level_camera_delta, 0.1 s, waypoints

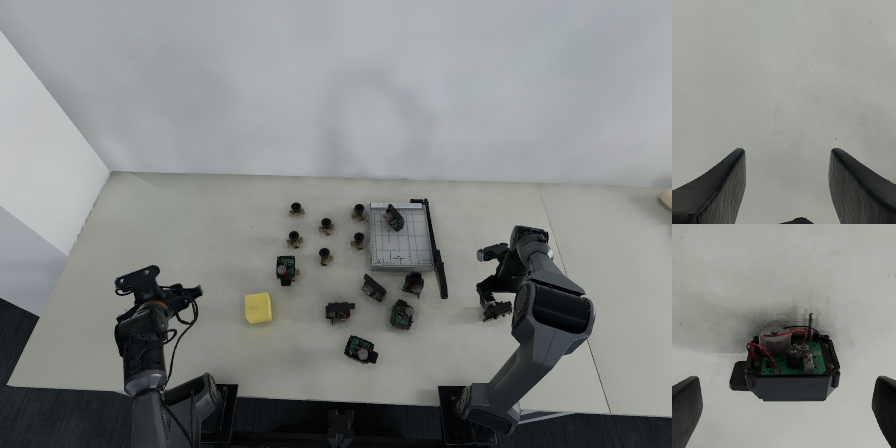R 425 894 350, 6 98 -21, 96 0 27, 95. L -376 766 306, -26 77 59, 92 0 40, 45. Camera 937, 0 84 54, 100 0 0

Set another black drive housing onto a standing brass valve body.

R504524497498497499501 L500500501500501501501
